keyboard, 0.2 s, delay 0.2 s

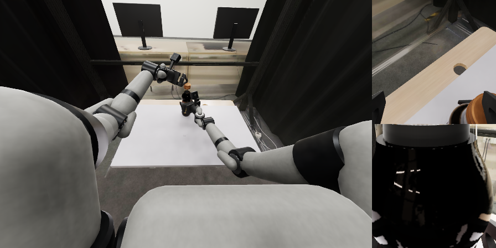R 14 466 655, -53 7 84, 85 0 53, 82. L -23 321 680, 56 47 68, 77 1 -64, 90. Base. Camera 572, 2 72 69, 100 -3 0

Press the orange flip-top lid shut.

R> z8 L> a15 f2 s23 k1
